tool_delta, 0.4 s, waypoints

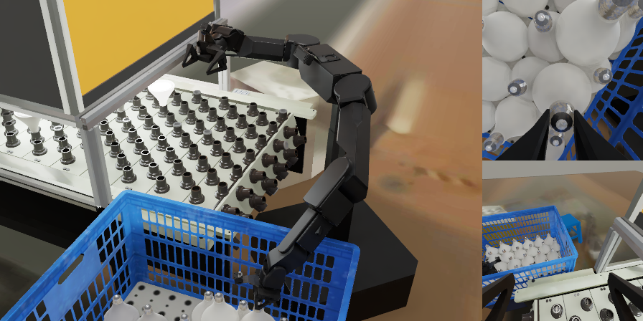R -143 678 1521, -55 33 -77, -81 0 58, 98. L 50 1216 1018, -31 95 -4, -8 2 100, 24. Camera 1156, 0 56 83, 100 0 0

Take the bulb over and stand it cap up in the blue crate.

R500500500500500500502 L499501502500499500496
